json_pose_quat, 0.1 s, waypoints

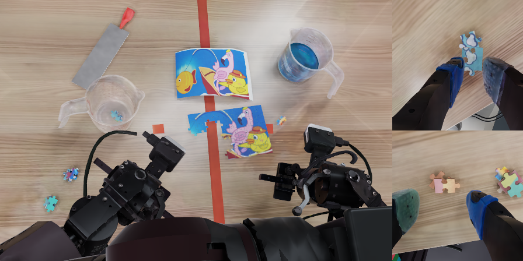R 164 -126 47, 21 -4 -98, -20 -98 0, 36. L 154 148 48, 15 -12 -98, -63 -77 0, 15. Camera 2 199 853, 31 -18 -93, -6 -98 17
{"right": {"position": [0.164, -0.126, 0.047], "rotation": [0.009, 0.989, -0.099, 0.109], "gripper": 0.036}, "left": {"position": [0.154, 0.148, 0.048], "rotation": [0.032, 0.937, -0.336, 0.091], "gripper": 0.015}}

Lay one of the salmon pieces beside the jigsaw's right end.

{"right": {"position": [0.157, -0.125, 0.027], "rotation": [0.012, 0.989, -0.098, 0.109], "gripper": 0.040}, "left": {"position": [0.202, 0.105, 0.048], "rotation": [0.035, 0.936, -0.335, 0.098], "gripper": 0.012}}
